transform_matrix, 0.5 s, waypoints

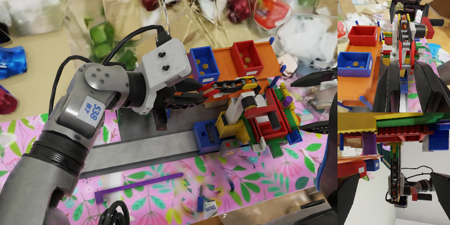R 241 -173 138, 24 90 -36, -97 26 0, 80. L 270 20 211, -4 -92 -39, -100 4 1, 16. Camera 20 194 715, 40 -21 -89, -28 -95 10
right matrix: -0.095 -0.965 0.243 0.241 -0.344 0.261 0.902 -0.173 -0.934 0.003 -0.357 0.138; gripper: 0.080
left matrix: -0.007 -0.999 -0.042 0.270 -0.393 0.041 -0.918 0.020 0.919 0.010 -0.393 0.211; gripper: 0.016

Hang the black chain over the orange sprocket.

right matrix: -0.096 -0.964 0.249 0.242 -0.340 0.267 0.902 -0.174 -0.935 0.002 -0.353 0.138; gripper: 0.081
left matrix: 0.004 -1.000 -0.005 0.265 -0.166 0.004 -0.986 0.011 0.986 0.005 -0.166 0.179; gripper: 0.000
